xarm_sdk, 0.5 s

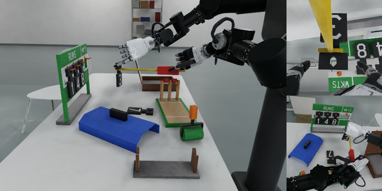R 623 -74 172, 82 -6 -57, 11 99 5, 78, tips 0 82 196, 0 185 206, -11 117 143, -31 122 144, -48 130 145. L 404 -53 156, 84 9 -54, -12 -93 -34, 21, tips 26 106 197, 28 159 206, 31 119 145, 49 121 142, 66 128 140. Camera 427 808 370, 10 -93 -36, -99 -11 1
right.set_servo_cartesian([623.4, -74.2, 172.1, 174.8, 54.9, 169.3])
right.set_gripper_position(698)
right.move_thumb(0.2, 82.4, 195.9)
right.move_index(0.3, 184.9, 205.9)
right.move_middle(-11.0, 117.1, 143.3)
right.move_ring(-30.6, 122.0, 144.4)
right.move_little(-47.9, 129.6, 144.6)
left.set_servo_cartesian([404.5, -52.5, 156.4, -147.9, -50.7, -33.0])
left.set_gripper_position(192)
left.move_thumb(26.3, 105.7, 197.1)
left.move_index(28.1, 158.6, 205.7)
left.move_middle(31.2, 118.9, 145.5)
left.move_ring(49.5, 121.0, 142.0)
left.move_little(66.2, 128.2, 139.8)

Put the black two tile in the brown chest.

right.set_servo_cartesian([623.0, -74.3, 168.8, 174.8, 54.7, 168.9])
right.set_gripper_position(572)
right.move_thumb(0.0, 85.6, 196.4)
right.move_index(-0.2, 180.1, 206.4)
right.move_ring(-30.5, 122.0, 144.3)
left.set_servo_cartesian([404.5, -52.6, 156.5, -147.8, -50.8, -33.1])
left.set_gripper_position(0)
left.move_index(28.1, 158.7, 205.7)
left.move_little(66.2, 128.2, 139.7)
